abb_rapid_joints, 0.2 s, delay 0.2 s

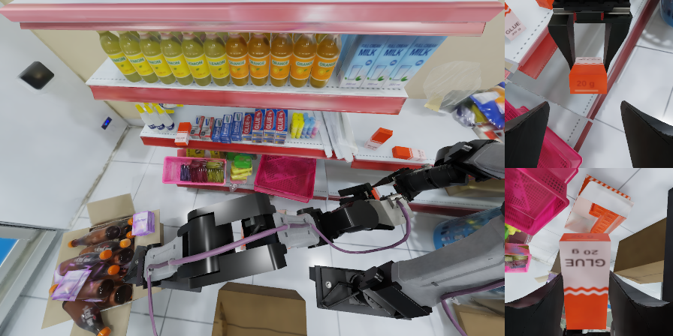R joints -35 118 72 -54 -21 23, 279 -374 418, 8 38 -92, -86 -45 -26, 41. L joints -73 135 80 42 -14 12, 232 -305 467, 51 -83 -23, -85 -46 -26, 71. Camera 58 4 976, 45 8 -89, 10 -99 -4
T_ROB_R: MoveAbsJ [-35.0,118.3,72.3,-53.7,-20.9,23.5], vmax, fine, tool0;
T_ROB_R: g_MoveTo 40.8;
T_ROB_L: MoveAbsJ [-72.6,135.1,80.0,41.7,-14.1,12.2], vmax, fine, tool0;
T_ROB_L: g_MoveTo 71.3;

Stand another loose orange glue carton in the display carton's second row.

T_ROB_R: g_MoveTo 35.0;
T_ROB_L: MoveAbsJ [-72.0,141.8,87.3,42.8,-12.8,12.6], vmax, fine, tool0;
T_ROB_L: g_MoveTo 71.9;
